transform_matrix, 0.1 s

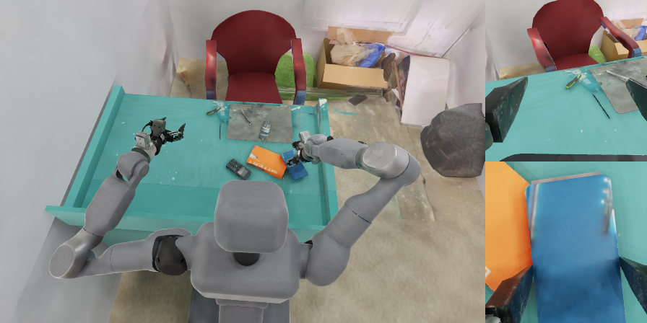R 522 -214 39, 27 14 -95, 43 -90 -1, 80. L 537 329 295, 92 -25 -28, -27 -96 -2, 88. Camera -179 17 1212, 51 2 -86, 7 -100 2
right matrix: 0.862 0.428 0.272 0.522 0.406 -0.904 0.135 -0.214 0.304 -0.006 -0.953 0.039; gripper: 0.080
left matrix: 0.269 -0.269 0.925 0.537 -0.094 -0.963 -0.253 0.329 0.959 -0.019 -0.284 0.295; gripper: 0.088

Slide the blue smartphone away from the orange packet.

right matrix: 0.925 0.231 0.301 0.516 0.219 -0.973 0.074 -0.244 0.310 -0.002 -0.951 0.041; gripper: 0.064
